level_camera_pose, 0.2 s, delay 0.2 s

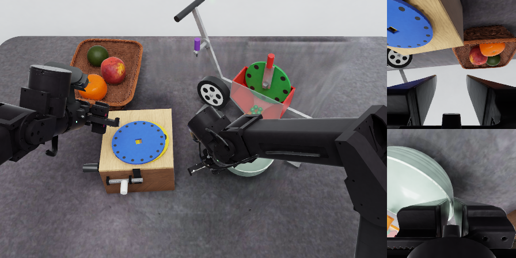R 79 704 484, 3 87 50, -91 23 -35, 5. L -201 562 506, 22 65 73, -96 0 28, 41. Camera 753, 1 78 63, 100 -1 0
R520676371503587550409523465005 L450641376522565573404500528041

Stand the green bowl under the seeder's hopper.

R522675383504586551409525465000 L450641376522565573404500528040
